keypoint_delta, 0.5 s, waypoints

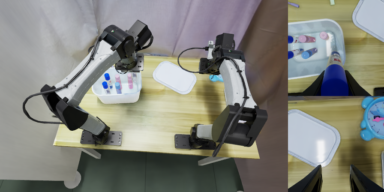R 307 637 486, 4 88 48, 100 0 -9, 41. L -39 561 427, 7 94 34, 100 -5 -5, 25. Camera 833, 1 88 47, 100 -2 0

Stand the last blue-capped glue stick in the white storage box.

R500500500496500500504500500 L484619518471508493491503485
